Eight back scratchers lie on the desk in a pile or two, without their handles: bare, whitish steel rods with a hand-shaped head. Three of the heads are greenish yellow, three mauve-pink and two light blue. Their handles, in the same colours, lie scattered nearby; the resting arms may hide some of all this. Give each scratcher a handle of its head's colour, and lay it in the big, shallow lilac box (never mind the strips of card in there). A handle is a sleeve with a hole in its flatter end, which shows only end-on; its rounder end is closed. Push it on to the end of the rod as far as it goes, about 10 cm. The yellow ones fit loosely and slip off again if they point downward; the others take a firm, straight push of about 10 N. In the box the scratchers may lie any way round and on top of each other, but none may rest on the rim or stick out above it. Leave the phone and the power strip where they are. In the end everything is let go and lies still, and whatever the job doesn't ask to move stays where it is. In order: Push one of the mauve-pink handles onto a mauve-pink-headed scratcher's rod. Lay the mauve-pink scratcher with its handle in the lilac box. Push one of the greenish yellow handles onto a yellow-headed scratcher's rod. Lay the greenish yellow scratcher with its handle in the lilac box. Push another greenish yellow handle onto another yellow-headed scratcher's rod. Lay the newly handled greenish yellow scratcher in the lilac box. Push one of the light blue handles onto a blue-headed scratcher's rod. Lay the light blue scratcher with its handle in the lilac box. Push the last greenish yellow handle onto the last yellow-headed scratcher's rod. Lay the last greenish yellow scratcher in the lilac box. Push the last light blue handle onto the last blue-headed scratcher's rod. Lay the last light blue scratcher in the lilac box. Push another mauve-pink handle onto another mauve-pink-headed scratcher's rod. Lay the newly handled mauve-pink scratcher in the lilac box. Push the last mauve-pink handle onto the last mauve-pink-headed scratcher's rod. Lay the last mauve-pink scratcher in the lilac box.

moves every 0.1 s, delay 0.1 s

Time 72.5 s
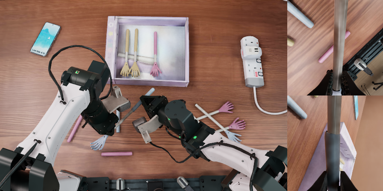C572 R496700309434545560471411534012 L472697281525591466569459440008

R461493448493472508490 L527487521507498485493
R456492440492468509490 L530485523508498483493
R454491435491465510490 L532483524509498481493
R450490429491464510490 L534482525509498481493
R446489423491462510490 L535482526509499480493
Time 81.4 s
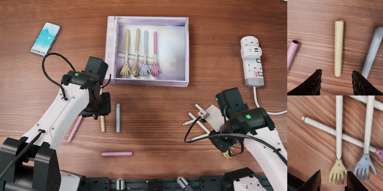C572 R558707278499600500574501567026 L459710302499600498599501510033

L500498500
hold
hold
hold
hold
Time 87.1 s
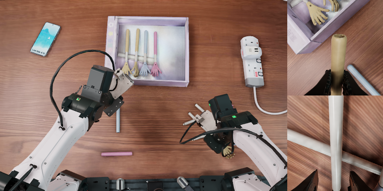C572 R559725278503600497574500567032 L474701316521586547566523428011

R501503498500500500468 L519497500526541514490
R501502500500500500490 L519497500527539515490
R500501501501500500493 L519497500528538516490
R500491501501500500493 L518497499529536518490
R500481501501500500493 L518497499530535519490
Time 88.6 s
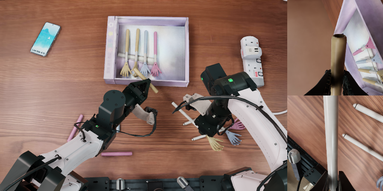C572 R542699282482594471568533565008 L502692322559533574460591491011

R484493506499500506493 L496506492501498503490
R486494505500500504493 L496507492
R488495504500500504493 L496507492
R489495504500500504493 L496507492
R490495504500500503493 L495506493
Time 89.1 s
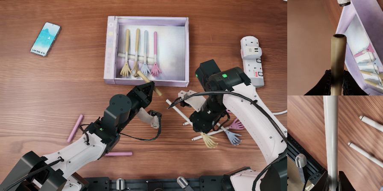C572 R538698283479593470567536564008 L504692320558533575458591492011

R491495504500500503493 L495506493
R491495503501500503493 L495506493
R492495503501500503493 L495506493
R493496502500499503493 L497502495
R496497502 L499498497
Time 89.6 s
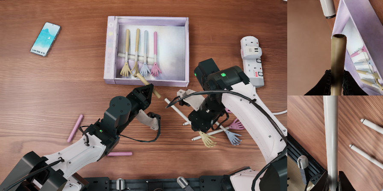C572 R537697284478593470567537564008 L503695319557535574457590490011

R498499500 L500496499
L499498499
hold
hold
hold
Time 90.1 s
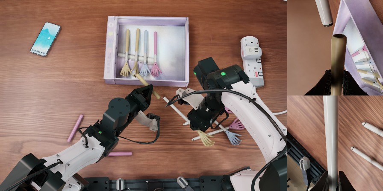C572 R536697285476592470567538564008 L503694318557534575457590491011

hold
hold
L500498505
L501496510500501499490
L502494515
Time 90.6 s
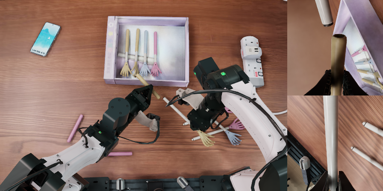C572 R536697285476592470566538565008 L503694318557534575457590492011

L502492519500502499490
L506492515
L508494508
L509498503
L509498502
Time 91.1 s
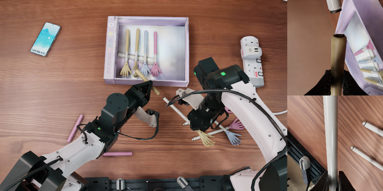C572 R536697285476592470566538565008 L502692321558533575458590493012

L508499503
L507499503
L506499504
L506499504
L505499505
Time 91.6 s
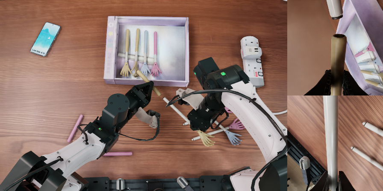C572 R536697285476592470566538565008 L503692320559533574458590493012

L505499505
L505498504
L503498503
L502499502
hold
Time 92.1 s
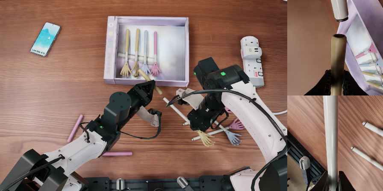C572 R536697285476592470566538565008 L504692321559533574458590493012

hold
hold
hold
R500500500500501500493 L503500497500503500490
R500500500500502499493 L506500494500506500490
L509499492500509500490
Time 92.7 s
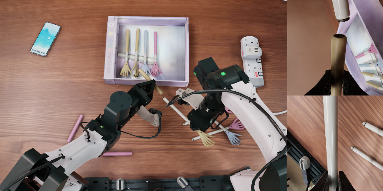C572 R536697285476592470566538565008 L505692321559534573458590492012

R500500500500500500493 L512499489500511500490
L511498491503510501490
L508497493505509503490
L506498494508509507490
L505497495511510510490
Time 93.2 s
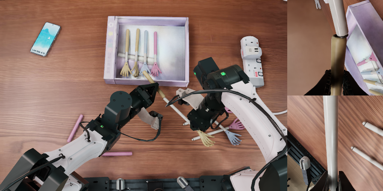C572 R536697285476592470567538564008 L507692319565534568457590496012

L505497495510509508490
L505497496508508506490
L504500495504505504490
L504502495501503502490
L503507493490497494490
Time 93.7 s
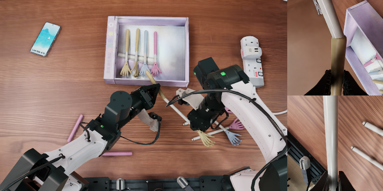C572 R536697284476592470567538564008 L509692318567534566451587505012

L501512493479490487490
L501513492474487482490
R499500500500501501493 L502512491473487481490
L501508493481491486490
R498499499 L501504495489495491490
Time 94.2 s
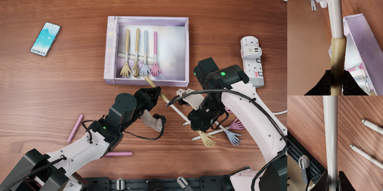C572 R537697284478593470567537564008 L509696316565540565465591479011

L500501498495497495490
L500501498498498497490
L500500498
hold
hold
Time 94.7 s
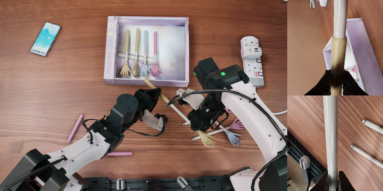C572 R536697284477592470568538563008 L510696315564541565471591472012

hold
hold
hold
hold
hold
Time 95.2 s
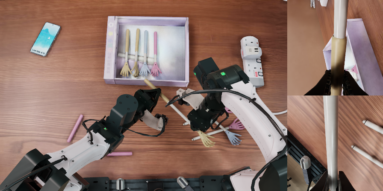C572 R536697284477592469568538563008 L510696315564540565471591471012

hold
R498499502501500501493 L505500495500505500490
R496499503502500502493 L511500490499508500490
R495498504502500503493 L516500484499509500490
R496498504502500502493 L519500480499508500490
R496497503 L522501476499506500490
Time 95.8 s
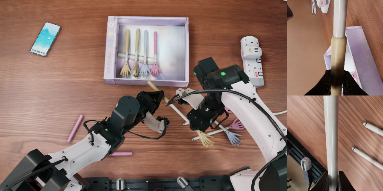C572 R536697285475592470567539563008 L513696313568540562471592473012

R496497504502500502493 L524501473499505500490
R496497504502499502493 L527501469499505500490
R496498504503498503493 L527501467499505500490
R494497505503498503493 L528501466499506500490
R493497506504498504493 L529502465498508500490
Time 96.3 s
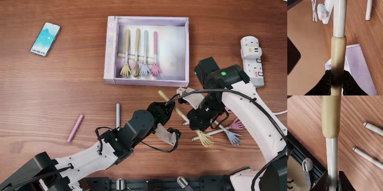C572 R535696285474592470568539562008 L521696303569539561471592474011

R494496506504498503493 L524502471497509500490
R494496507504498503493 L521502475497511500490
R497498504503500501493 L516503482497509500490
R499499502501500499493 L511503489498507501490
R502500500500501498493 L506504496498504502490
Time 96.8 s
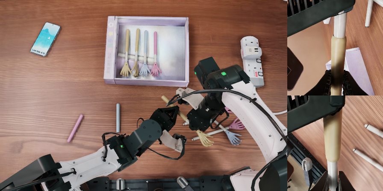C572 R535696285474592470566540564008 L523695300566539564471592474011

R505501498499501496493 L501503502499500502490
R505501498500501496493 L501503501499501502523
R504502498500501496493 L502504501499501502523
R504502498500501496493 L502504501499501502516
R505501498500501496493 L501504501
R505501499500501496493 L501503501
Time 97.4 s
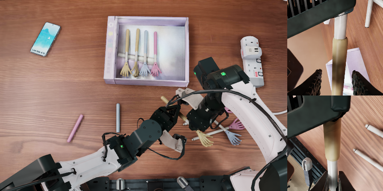C572 R535696284474592470565540564008 L523696300566539564471592474033

R505502499500501496493 L501504501
R505502499500501496493 L501503502
R505502499500501496493 L501501502
R502502512501505495493 L494494498
R499502526503509494493 L487490495
R494501551506516492493 L472484490500499504515
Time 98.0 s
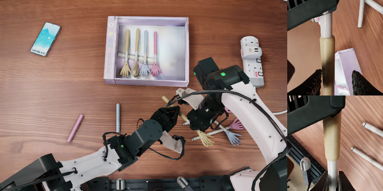C572 R536696285476593471568537563008 L523697299565542563468591472033

R491501572509521491493 L459484486499498508515
R490502582509526490493 L447492493492497522507
R493503583509529490493 L440501502486496534500
R494504584510531491493 L442496510480498537500
R495504583510532492493 L447486514478500533500
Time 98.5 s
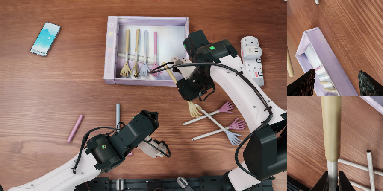C572 R530696313480597489585522548008 L501699294541575552441566453047

R496505584511534493493 L448493514471503529500
R497505585511535494493 L447501511465504527500
R499512581510535495493 L457512509467505518500
R500519578509535497493 L468520508472506511500
R504533554500526497493 L482532504483506504500
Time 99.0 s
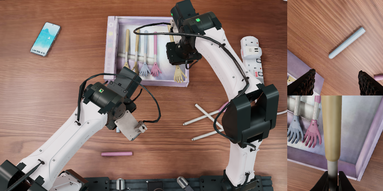C572 R524697345486598511598513516008 L477699297501600509427507432047

R508543532491517497493 L492539501492506500500
R511549514486510498493 L497528497497505499500
R510551509486506499493 L494520491496503501500
R507542509491504500493 L495511493497502501500
R503534511495503501493 L495509494497502500500
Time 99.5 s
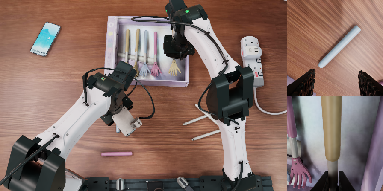C572 R525713354491600501600509498008 L474707299500600500424500435047

R503520510498502502493 L495508493497501500500
R503512510 L495508493497501501500
R504508509 L496506495
R505508509 L498504497
R505508509 L498503499
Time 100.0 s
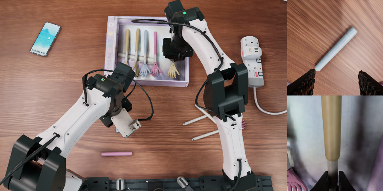C572 R524718354491600498600509497008 L474709298499600498424498436047

R505508509
R505507507
R503506503
R500503501
hold
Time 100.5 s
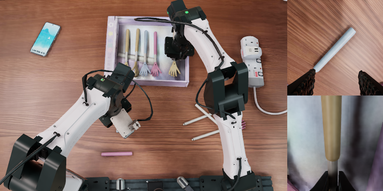C572 R526720356490599498599510495008 L473709297499600497423498436047

hold
hold
R500500500500500499516 L503513501500501499500
R499500500500500499516 L505526502499502498500
R500497499500500499512 L502535496497502500500
R501494498 L499536491496501501500
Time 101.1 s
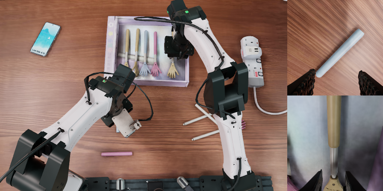C572 R525720357490599499599510496023 L474715299501600498423499436047

R505478491 L497529492496501501500
R507463484 L498523493497500501500
R512449472501498499500 L498517495
R517435463505495500500 L498515494498500501500
R528447449506486499500 L497512493497500501500
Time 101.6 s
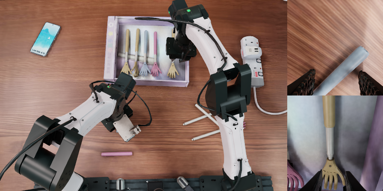C572 R527713351491599495600509496023 L473726296500600495423496437047

R538469439506478498500 L496513491496500502500
R545492432504473496500 L497513491496500502500
R548502429502470495500 L496513492496500502500
R548503429503468494500 L498510494497500501460
R547501431504466495500 L499507497498500501460
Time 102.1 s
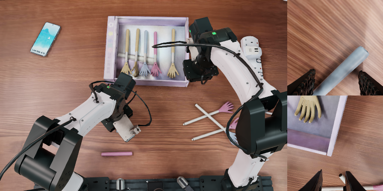C572 R541705326492600498597509521023 L474726297501600496423498437036

R547501431503466494500 L496505495498500503476
R546503431503465494500 L496503496499500503490
R546506431502465494500 L496504496498500503490
R545507431501465495500 L495504495498500503490
R530506453501473496500 L495485497
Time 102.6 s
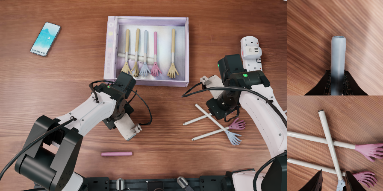C572 R559706298496600499583504556023 L475726298503600497423500437011

R516505473500482497500 L496466498499500502490
R506505486499489498500 L499449505
R504505488498494498500 L506435520509499497490
R504504489498497498500 L507450521510499497490
R504504489 L505470515509500498490
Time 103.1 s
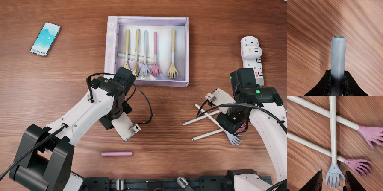C572 R565707291498600500571501570023 L474714295500600491423494437011

R503503491 L502484509505500499490
R502501494 L501486507504500500490
R501500497 L501486507505500500490
R501500498 L501486508505500499490
L501488507505500499490
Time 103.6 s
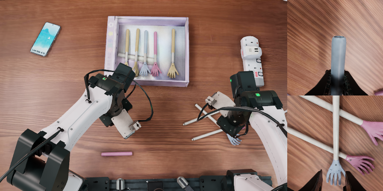C572 R565707290500600500570501571023 L474711297501600494423497437011

L501491505503500499490
L500496502
hold
hold
hold
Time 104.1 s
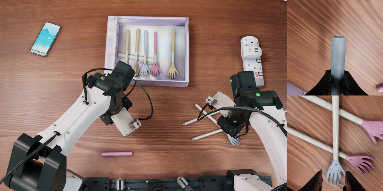C572 R565707289500600499570501571023 L474709298501600497423499437011

R502514499500500499500 L504497506505499496490
R505528498500500497500 L508494511511499492490
R504536496499500497500 L515490519519498484490
R503537494496500498500 L518491520523498479490
R502532494495499499500 L519494518523500477490
R501526495496499499500 L521496516523501477490
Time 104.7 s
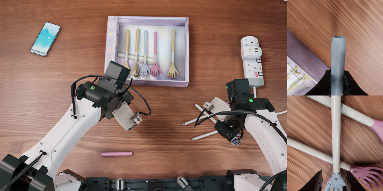C572 R566719288502600499570500571023 L480702309520594528427533441011

R501520496 L522498514522503477490
R500518496497500499500 L522499513522504478490
R500513496 L521500513522505478490
R500513495497500500500 L521501513522506479490
R500513495497499500500 L522506506520506481490
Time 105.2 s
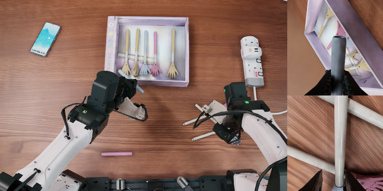C572 R567723287502600498570501571023 L490692324549557565445579472011

R500512495497499500500 L524513499517507484490
R500511497497500500477 L526525483504505492490
R500510499498500500477 L530529471494504498490
R499509497498500500493 L522522475493502499490
R499508498498500500493 L509517485495499499490
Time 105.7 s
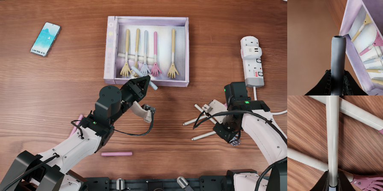C572 R567723288503600499570499571008 L502690323563531571459591497011

R499497499498500500493 L501517490495497500490
R499485499 L502517489495498500490
R494463502500500501493 L501516490496499500490
R489443510504500501493 L500516491496499500490
R469442513501501508493 L500515492496500500490
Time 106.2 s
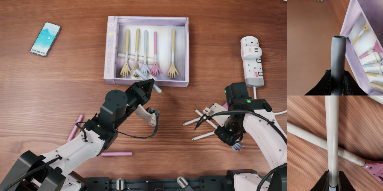C572 R567717283503600491570504571008 L504690322562531572459591495011

R450452506493501515493 L500515492496500500490
R434466495485502520493 L500515492496500500490
R426472491483503522493 L500515492496500500490
R429479500486505519493 L500513493496500501490
R436483511490506515493 L500509496
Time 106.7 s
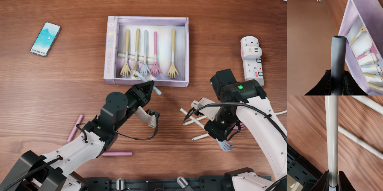C572 R550701280489596475566525571008 L504692320562532572459591494011

R454489515494505510493 L500506498
R469492511497504507493 L499505499
R480493509498503505493 L500504499
R483494509499502504493 L500503499
R485495509500501503493 L500502500
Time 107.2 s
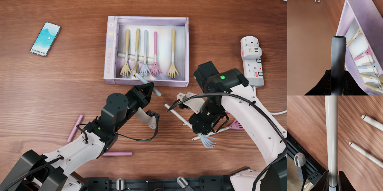C572 R538699283480593469566536566008 L504693320561533572459591492011

R487496507500501503493
R488495507500501503493
R488496507500501503493
R488496507501500503493
R489496506501500503493
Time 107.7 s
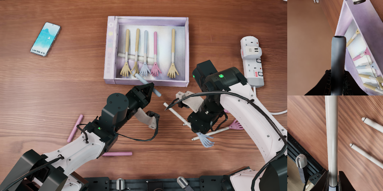C572 R537699283480593469566536565008 L504694320561534571459591492011

R491496505
R494498503
R497499502
hold
hold
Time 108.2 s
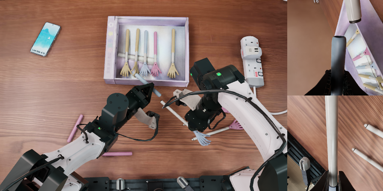C572 R535698284478592469566538565008 L504694320561534571459591492011

hold
L496504505499505498490
L492510509498510496490
L496507505498510496490
L505501496500509497490
L510494492502507497490
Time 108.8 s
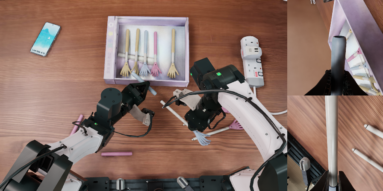C572 R535697284477592469566538565008 L501698322564536568460591489011

L508494494502504498490
L506496495501503499490
L505497495501503499490
L504496496
L503496496
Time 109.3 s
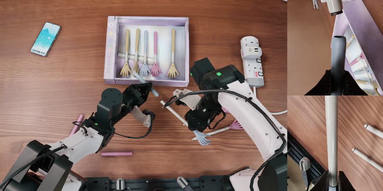C572 R535697284477592469566538565008 L502697321567535566461592491011

L503496496
L503496496
L503497497
L502497497
L501497498
L500497499
L500497500
